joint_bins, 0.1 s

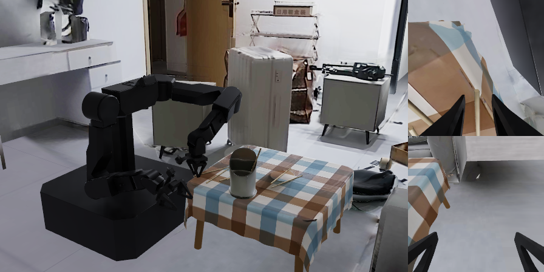R joints 2 4 -2 -113 -6 -1 42, 554 -228 40, 93 0 -36, -1 -100 -3, 99. L joints 81 -26 -111 109 62 -26 -67, 423 67 12, 0 0 -100, -90 44 0, 33. Torso joints 319. Base. Camera 1410 -1405 845, -51 79 -34, 84 54 0

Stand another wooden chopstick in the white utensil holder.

128 128 128 128 128 128 128 254 128 128 128 128 127 128 129 52 128 128 128 128
